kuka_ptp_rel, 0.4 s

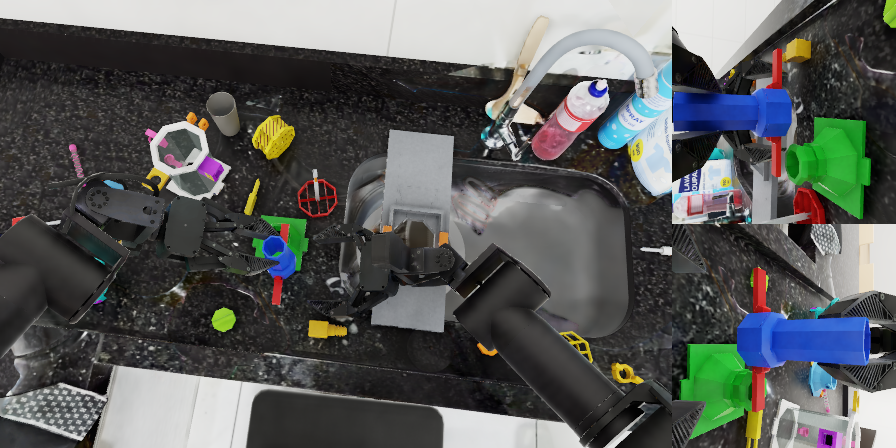R joints -23 -20 55 -71 -10 -7 47, 339 122 41, -4 91 -42, 100 4 0, 103. L joints 0 58 -19 -104 -156 -2 64, 341 169 152, 2 -86 -51, 100 3 -2, 34. Camera 160 48 884, 31 4 -95, 12 -99 0

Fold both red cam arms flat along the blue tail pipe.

R: PTP_REL {A1 -0.03, A2 0.03, A3 0.03, A4 0.09, A5 -0.03, A6 -0.09, A7 0.03}
L: PTP_REL {A1 -6.36, A2 -2.90, A3 -2.11, A4 5.86, A5 -1.27, A6 0.49, A7 4.29}
L: GRIP(19.3)
